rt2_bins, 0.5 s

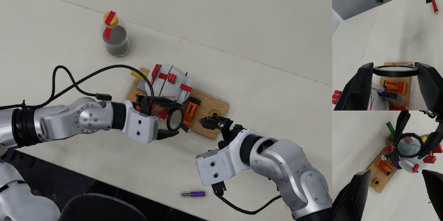R 246 -82 206, 14 63 -76, 64 53 56, 58. L 268 -12 164, 31 -86 -40, -89 -13 -43, 47. Camera 84 -55 941, 24 8 -97, 31 -95 0

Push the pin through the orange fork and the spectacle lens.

0 128 104 113 150 165 78 72 136 122 113 173 75 140 242
